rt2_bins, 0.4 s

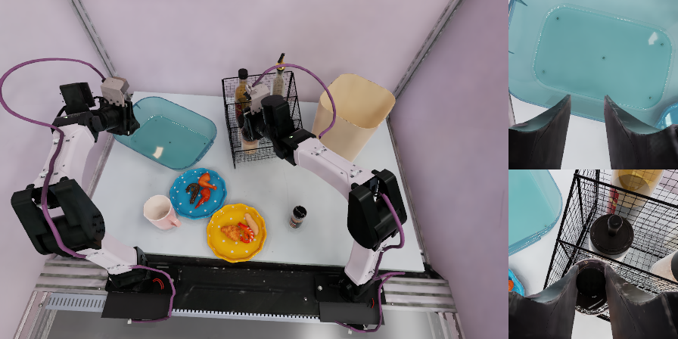R 451 16 209, 76 52 -39, 57 -82 0, 23. L 431 386 206, 78 -20 -59, -24 -97 1, 30. Camera -114 -8 864, 51 0 -86, 4 -100 2

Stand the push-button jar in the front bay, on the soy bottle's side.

0 128 128 121 128 128 128 216 128 128 128 128 128 128 167
